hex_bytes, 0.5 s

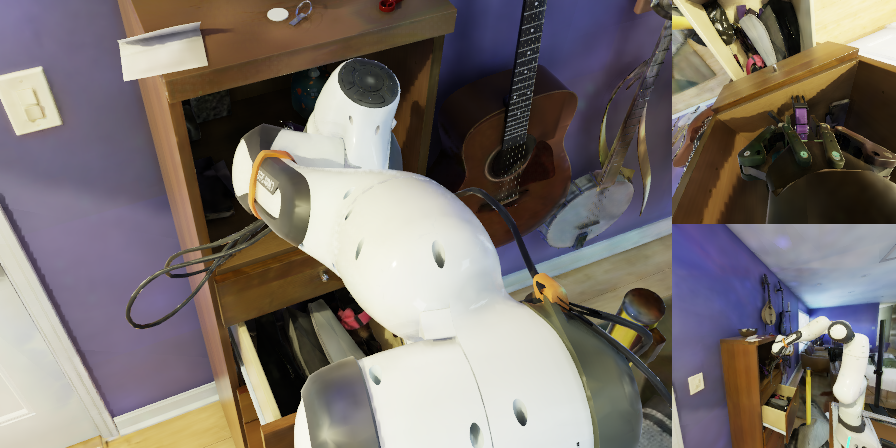R -42 787 750, -23 89 38, -97 -21 -8, 38. Camera 1093, 0 75 66, 100 0 0

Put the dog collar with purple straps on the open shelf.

99F775566800800800904
